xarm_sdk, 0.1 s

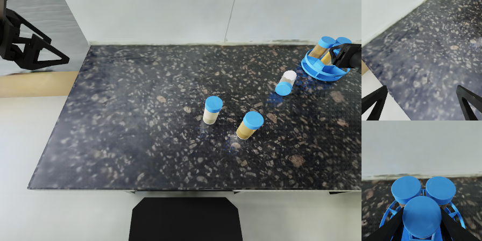R 717 -537 91, 92 -6 -38, -7 -100 0, 47. L 560 329 211, 46 -48 -75, -71 -70 1, 99. Base. Camera 219 25 458, 50 0 -87, 0 -100 0
right.set_servo_cartesian([717.0, -537.4, 91.1, -179.5, -67.9, -4.3])
right.set_gripper_position(399)
left.set_servo_cartesian([560.5, 328.6, 211.3, 179.4, -41.8, -45.0])
left.set_gripper_position(843)
base.move(0.0, 0.0, 0.0)

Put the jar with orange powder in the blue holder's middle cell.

right.set_servo_cartesian([717.2, -537.0, 91.0, -179.5, -67.9, -4.2])
right.set_gripper_position(75)
left.set_servo_cartesian([560.3, 328.6, 211.5, 179.4, -41.8, -45.0])
